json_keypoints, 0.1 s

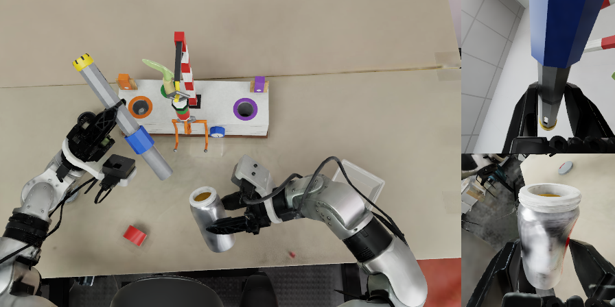R 207 -29 139, -12 89 -43, 78 -19 -60, 48. L 347 122 267, 44 -64 63, 70 -20 -69, 26. Camera 79 -54 924, 29 0 -96, 1 -100 0
{"right": {"points": [221.8, -135.9, 190.5, 180.8, -22.2, 159.2, 233.9, -35.0, 118.1]}, "left": {"points": [294.7, 197.9, 191.4, 363.4, 116.9, 251.7, 331.6, 126.1, 283.0]}}

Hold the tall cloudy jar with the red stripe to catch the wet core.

{"right": {"points": [211.1, -150.8, 187.3, 199.6, -39.5, 142.1, 220.5, -45.5, 129.1]}, "left": {"points": [286.4, 195.2, 177.7, 348.9, 133.5, 260.1, 334.8, 139.6, 272.9]}}
